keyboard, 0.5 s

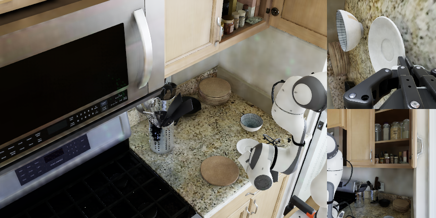R 407 1331 1219, 9 51 86, -5 86 -50, 6. Camera 1353, 0 65 76, 100 0 0

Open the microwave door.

> r4 s5 z11
